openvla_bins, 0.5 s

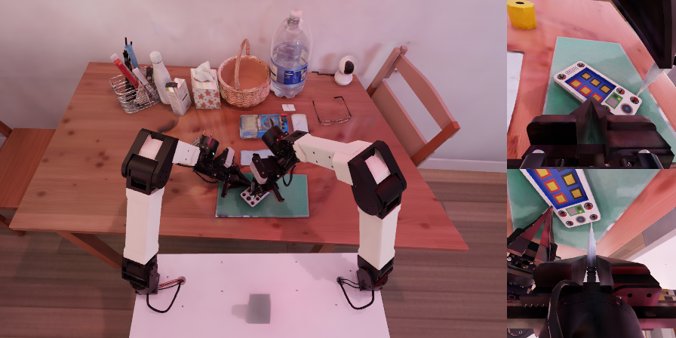R -2 70 927, -58 61 54, 40 79 -46, 11. L -15 52 1015, 88 39 27, -13 75 -65, 0. Camera 923, 2 -51 -86

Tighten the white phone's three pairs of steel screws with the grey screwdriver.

129 133 137 128 126 124 0 128 129 128 128 128 128 0
